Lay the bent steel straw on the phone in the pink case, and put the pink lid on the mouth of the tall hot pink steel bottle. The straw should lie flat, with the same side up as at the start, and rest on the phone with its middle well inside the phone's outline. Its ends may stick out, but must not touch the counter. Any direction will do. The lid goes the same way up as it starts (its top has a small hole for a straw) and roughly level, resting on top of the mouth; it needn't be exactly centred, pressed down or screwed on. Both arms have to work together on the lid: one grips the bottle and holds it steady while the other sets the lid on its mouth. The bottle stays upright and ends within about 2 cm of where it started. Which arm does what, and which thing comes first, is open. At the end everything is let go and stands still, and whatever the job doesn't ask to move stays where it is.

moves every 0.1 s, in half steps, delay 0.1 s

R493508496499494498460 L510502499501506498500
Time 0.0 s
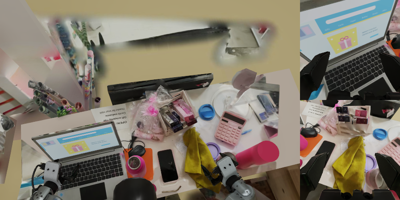C568 R552732284460558571588502548082e560730221 L415738282522559577597496475082e418735221

R487518489499486496460 L520504497505512497500
R480524487498482494460 L528504497507516494500
R479524485498480494476 L530502496507516496500
R484520488498484494488e498484469 L526498497508514498500
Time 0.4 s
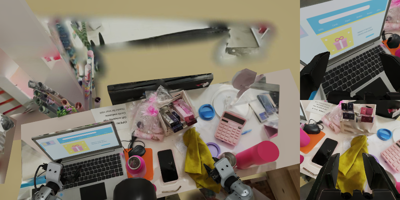C568 R550735282456559568584501554033e559730219 L418739281529557577595494469082e420737220

R484520488498482494500e502476467 L526500497508514498500e507500478
R476520488498480499500 L526500497507516496500e506498474
R473520491500478500500 L532500496509520496500
R476522486499478498500 L531496498511518495500
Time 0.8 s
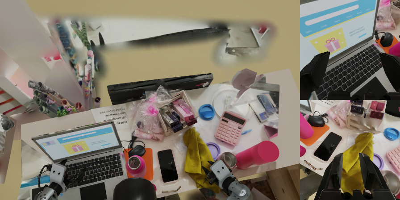C568 R547739280452561563579499562026e558728214 L423740281537554576592492461082e422738218

R482520486499482496500e502478477 L524500498507514496500
R484520486498484494500e504472474 L524500498507514496500
R478518487499482498500 L528502497507516496500e505498480
R474520488502480499500 L532504496507518494500e506498476
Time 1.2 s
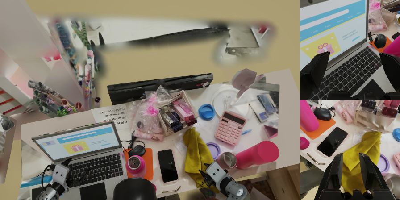C568 R544743277447564556572498570026e558725210 L426740281544549575588492454082e423739216

R476522488499480498500 L534502495507518494500
R484520488498484494500e507476488 L529500499509516496500
R484520486497484495500e510472489 L528502497507516494500
R479520485499482496500 L530502496507516494500
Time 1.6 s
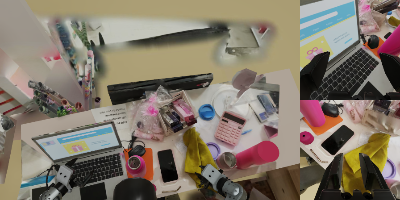C568 R541747275443566550564497577026e558724209 L431740280552544573583491446082e425739213

R474520488500480500500 L532504496507518494500
R479524485499480496500 L533504493507518494500e506496482
R484522486497484497500e508484498 L528504495507516496500e501490479
R484522486499484496500e508482498 L528502495507516494500
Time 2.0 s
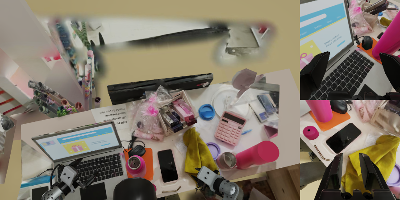C568 R538751273439567543555496583026e559722208 L436741279560540569578491438082e426740212

R482522486499482496500 L531500498509516494500
R478522485499482498500 L532502496509518494500
R479524485498480494500 L533502493509518494500
R484520486499484496500 L528502495507516496500
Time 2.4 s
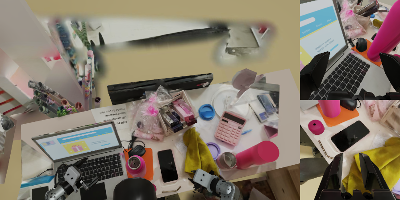C568 R534755270437569536546496589026e560720208 L441742279567535565572491431082e427740211

R484520486499484496500 L526504495505514497500e497494490
R482520486497482497500 L528504495505516495500e497492490
R479524485497480497500e511492510 L531502494506518492500
R479524483497480497500e511492510 L534500495510518491500
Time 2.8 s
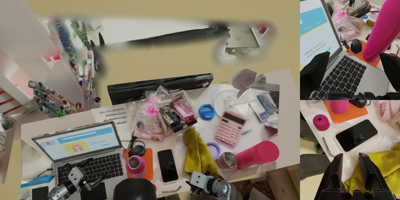C568 R532759268435571529537496593026e560720209 L445743278573531560565491425082e427740210

R481520484499484496500 L528502495509514494500
R482520486499484496500 L528502495507514496500
R482520486499482496500 L528502495507516496500e495494497
R479524485499480496500 L531502494507518494500e493494498
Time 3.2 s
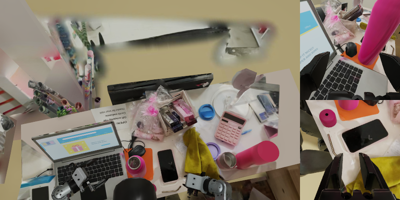C568 R529762266435573521527496596026e562720211 L449744277579526555559492419082e428741210

R479524483497482497500 L533502493508518492500
R482520486499484496500 L528500495508514492500
R484518486497484497500 L526500495507514494500
R484518486499484498500 L526502495507514496500e495496503
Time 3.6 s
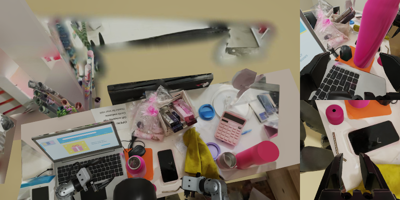C568 R526766264435575513517497599026e562721213 L454744277585521549551493414082e428740210

R482520486498484499500 L526502495507514496500e492494502
R482518486499486498500 L525500493507514494500
R484516488499486498500 L523498494507512494500
R486514487499488498500 L521498494505512495500
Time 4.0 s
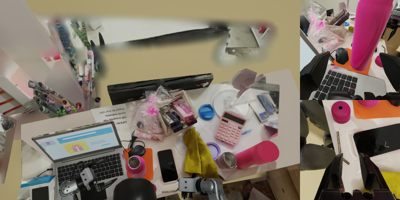C568 R523770262435576507508498600026e563722215 L458745276588518543545495411082e427740211

R489510490498490499500 L517498495505510497500
R489508490498492499500 L515500496503508497500
R490508492498492499500 L514500496505508497500e490492501
R490508492499492498500 L514500496505508497500e486490502
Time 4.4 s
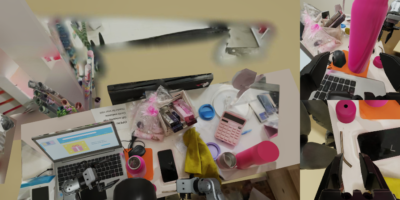C568 R522772260436577503502498600026e563723216 L460746276591516539540496408082e427741212

R490508492499492498500 L514496496505508495500
R492508492500492500500 L514496496503506495500
R492506492498492501500 L512496497503506495500
R492506494500494500500 L512496497503506497500
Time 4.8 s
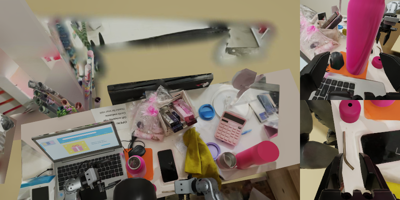C568 R521774259437578500498499600026e563724217 L462746275592514536536497407082e426740212

R490504494500494500500 L510496497503506497500
R490504494500494500500 L510498497503506497500e490494503
R490504494500494500500 L510498497503506497500e490492503
R492506494 L512496497503506497500
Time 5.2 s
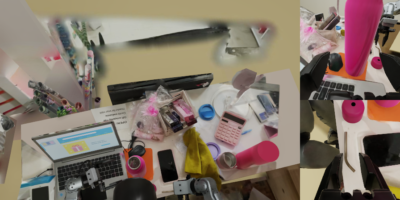C568 R520775258437578498495499600026e563724218 L463747275593514533534498406082e426740213

R492506494498494501500 L512494497503504495500
R491504496498494501500 L510494497503504497500
R490504494500494500500 L510496497505504497500
R492504492500494500500 L510496497505506497500
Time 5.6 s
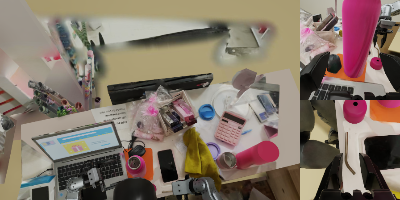C568 R519776258438578496492499600026e563725219 L465747275594512531532498405082e425739213

R492502494 L508496500503504497500e493494504
R493500498 L506496498e490492503
R496498499 L504494499
R496498499 L502494499
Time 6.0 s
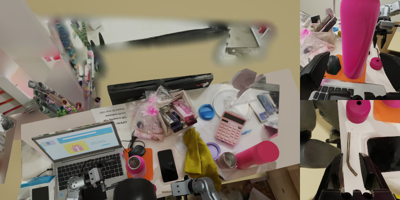C568 R519777257439579494490500600026e563725219 L465747275595512530530499405082e424739214

R496498499 L501496498
R496498499 L501494498
R496498499 L501496498
R496498499
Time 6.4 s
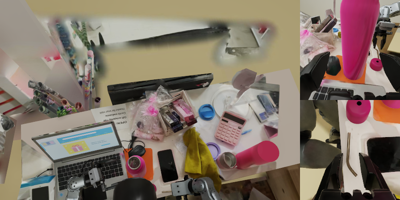C568 R518777257439579494490499599026e563725219 L466747275595511530530499405082e424739214

hold
hold
hold
hold
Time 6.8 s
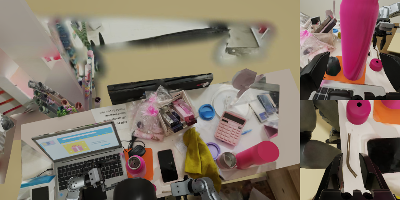C568 R518776257438578494490499599026e563725219 L466746275595510530530499405082e424739214

R499502498
R497504497
R497506497
R497508495
R499506496
R501508496
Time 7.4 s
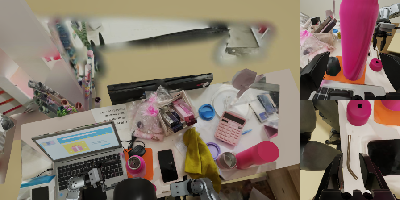C568 R517777257438578495490499599026e562726219 L466746275595510530530499405082e424739214

R501510496498498499500
R501510496
R499510496
R501508496
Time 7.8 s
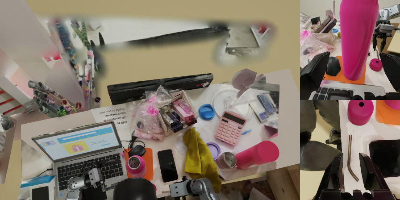C568 R517778256438578494489499599026e562726219 L466746275595510530530499405082e424739214

R501510498
R501510498
R501512498
R501510498
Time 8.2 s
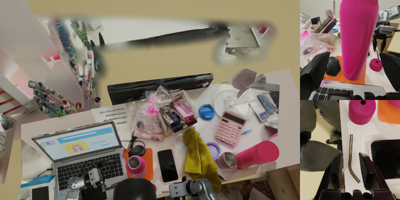C568 R517780256438578493489500599026e562727219 L466746275595510530530499405082e424739214

R502508499
R502508499
R502510499
R501512498
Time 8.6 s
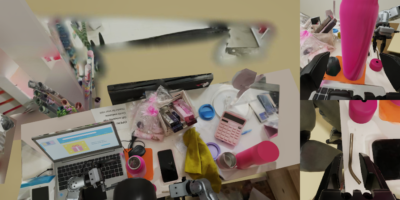C568 R517781256438578493489500599026e562727219 L466746275595510530530499405082e424739214

R501512498
R501508498
R502510499
R500500500500500500500
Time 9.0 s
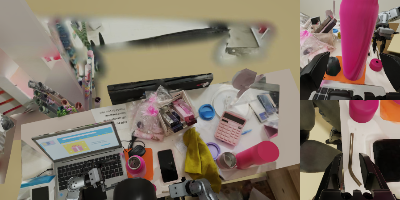C568 R516782256438578493488499599026e561728219 L466746275595510530530499405082e424739214

hold
R502498499
hold
hold
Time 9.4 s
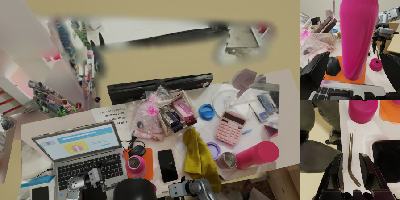C568 R516782256438578493488499599026e561728219 L466746275595510530530499405082e424739214

hold
hold
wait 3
R500500500500500500474
R500498500500500500474
